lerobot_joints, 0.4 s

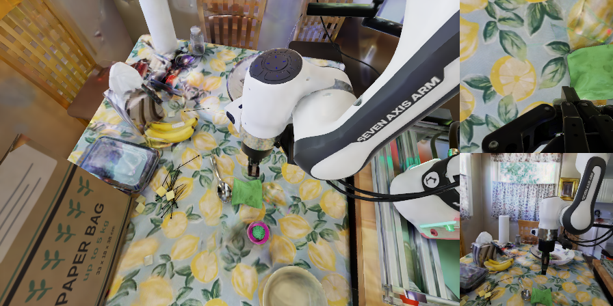R joints -15 18 10 -150 -15 167 5, 425 -17 92, 0 0 -100, -7 100 0, 0. Camera 441 230 638, 9 -44 -89, -98 -20 1
{"j1.pos": -15.1, "j2.pos": 17.8, "j3.pos": 9.7, "j4.pos": -149.6, "j5.pos": -15.0, "j6.pos": 166.8, "j7.pos": 4.6, "grip.pos": 0}

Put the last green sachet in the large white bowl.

{"j1.pos": -10.8, "j2.pos": 20.0, "j3.pos": 7.2, "j4.pos": -149.1, "j5.pos": -17.7, "j6.pos": 168.7, "j7.pos": 8.6, "grip.pos": 46}
